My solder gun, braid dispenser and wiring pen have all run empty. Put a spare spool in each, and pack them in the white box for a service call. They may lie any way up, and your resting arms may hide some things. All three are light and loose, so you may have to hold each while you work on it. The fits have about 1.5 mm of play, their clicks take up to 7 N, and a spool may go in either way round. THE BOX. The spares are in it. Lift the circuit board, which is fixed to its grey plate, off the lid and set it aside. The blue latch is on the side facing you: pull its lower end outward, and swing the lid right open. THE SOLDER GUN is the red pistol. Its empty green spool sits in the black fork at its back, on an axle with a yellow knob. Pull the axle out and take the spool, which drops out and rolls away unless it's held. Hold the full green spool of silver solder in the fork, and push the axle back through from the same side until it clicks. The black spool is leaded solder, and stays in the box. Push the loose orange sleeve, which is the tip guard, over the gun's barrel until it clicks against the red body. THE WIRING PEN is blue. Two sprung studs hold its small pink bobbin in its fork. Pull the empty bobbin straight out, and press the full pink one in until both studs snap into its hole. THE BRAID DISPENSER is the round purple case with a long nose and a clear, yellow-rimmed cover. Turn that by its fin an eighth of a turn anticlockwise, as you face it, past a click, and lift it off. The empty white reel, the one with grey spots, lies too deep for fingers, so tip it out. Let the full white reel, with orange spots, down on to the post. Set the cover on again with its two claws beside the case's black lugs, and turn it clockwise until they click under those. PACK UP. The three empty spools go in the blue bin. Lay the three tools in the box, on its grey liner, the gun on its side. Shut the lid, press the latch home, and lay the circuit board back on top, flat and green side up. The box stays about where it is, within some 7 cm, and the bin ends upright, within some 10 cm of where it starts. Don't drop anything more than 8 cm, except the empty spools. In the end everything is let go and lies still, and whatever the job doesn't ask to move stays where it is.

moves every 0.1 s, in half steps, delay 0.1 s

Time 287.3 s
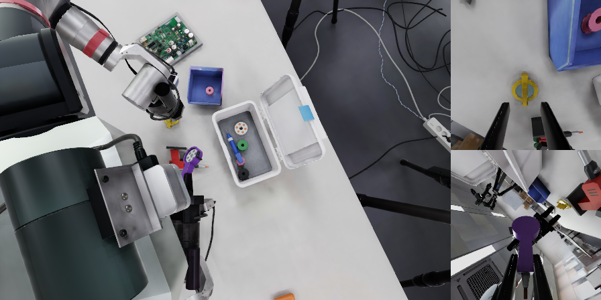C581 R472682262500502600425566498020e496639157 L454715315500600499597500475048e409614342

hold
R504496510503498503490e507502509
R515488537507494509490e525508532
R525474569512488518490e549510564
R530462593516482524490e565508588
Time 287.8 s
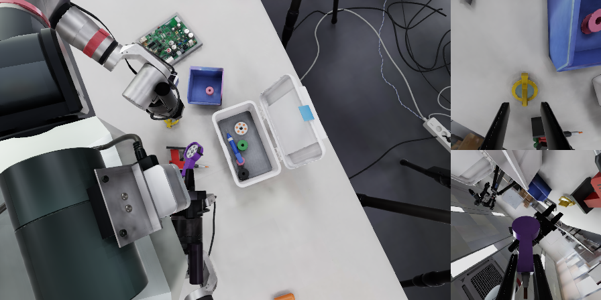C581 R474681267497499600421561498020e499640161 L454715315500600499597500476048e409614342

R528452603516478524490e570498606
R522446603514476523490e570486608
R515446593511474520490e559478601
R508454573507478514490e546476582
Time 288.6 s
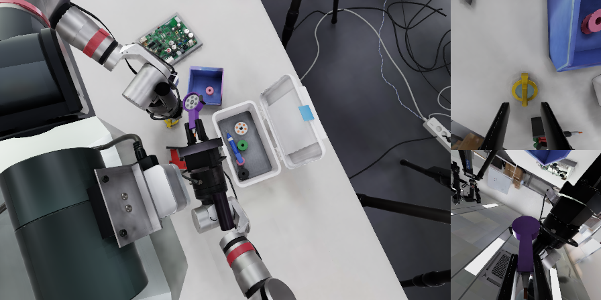C581 R479667295475484596411542484020e518636191 L454715315500600499597500476048e409614342

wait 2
R500506511496498494490e504496510
R501530538488494477490e510488537
R507552570481490457490e512480568
R516566591476486440490e512468590
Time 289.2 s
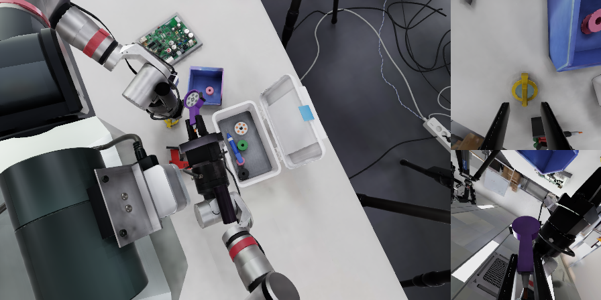C581 R480673302470497595419554476020e519633199 L454715315500600499597500476048e409614342

R527568600472484432490e509458602
R537556596473484430490e503452601
R543540583477486436490e497450590
R540524565482490449490e494458571
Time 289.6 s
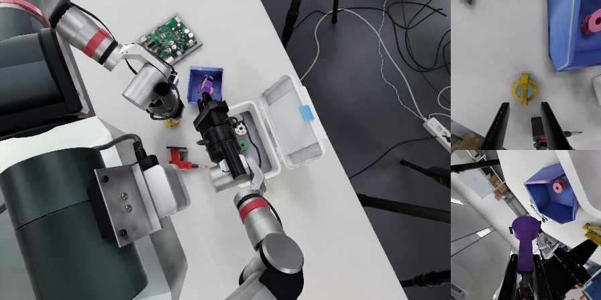C581 R487685322467532589457579456020e520626216 L454715315500600499597500476048e409614342

R527512540489494469490e493472543
R511502515497498488490e497488516
hold
hold
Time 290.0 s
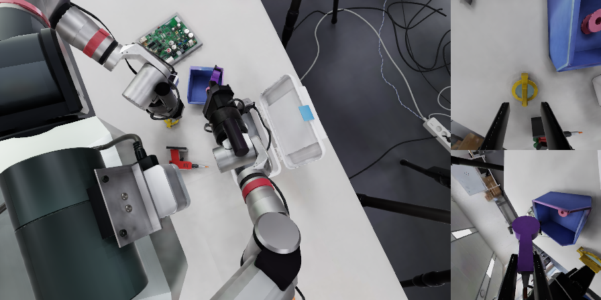C581 R490687327470540586470582451020e519621224 L454715315500600499597500476048e409614342

hold
hold
R501506498503494488490
R500510496508488475490
R497510497511486470490
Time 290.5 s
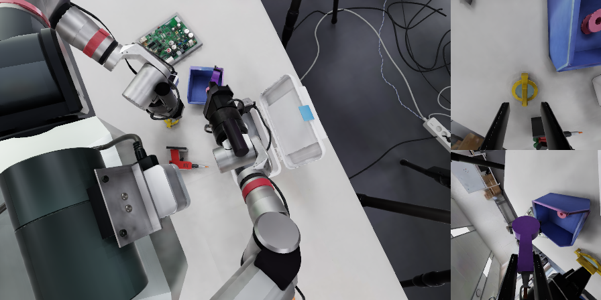C581 R490688326469541586480585452020e519621223 L454715315500600499597500476048e409614342

R497510497510488472490
R497510497511488474490
R497510497511488474490
R497512497510486472490
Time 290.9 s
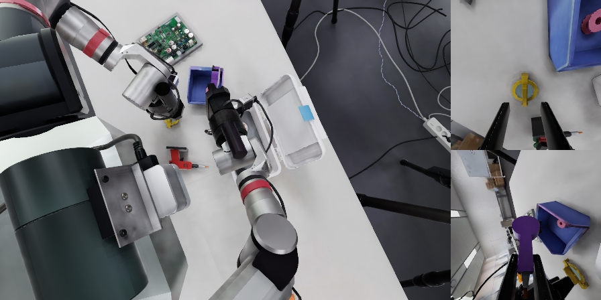C581 R490690325470540586504591459020e518623223 L454715315500600499597500476048e409614342

R499512497510486472490
R501512498510486472490
R499512497509488473490e488516493
R499512497510488472490e489518491
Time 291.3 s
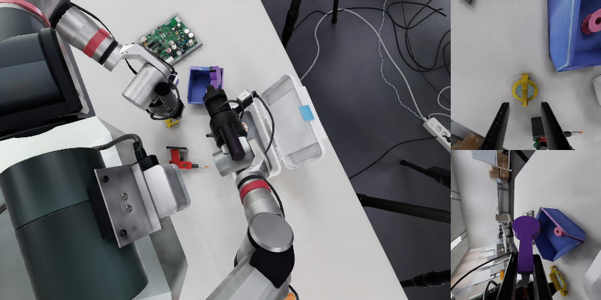C581 R490692325469541586528590467020e516624223 L454715315500600499597500476048e409614342

R502512496511488474490
R501506498506492485490
R501506498505492483490
R503506499508488475490
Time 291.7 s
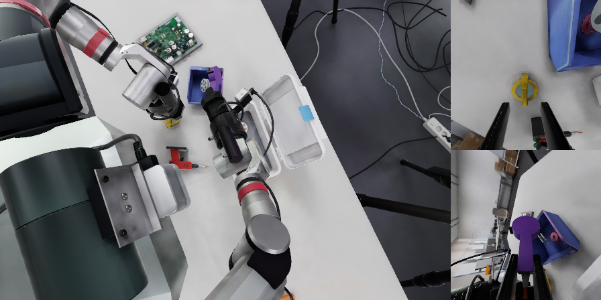C581 R491694324470541586544586475020e515626222 L454715315500600499597500476048e409614342

R503506499509488473490
R501506498512486472490
R500504500506492485490
R501504498504494484490
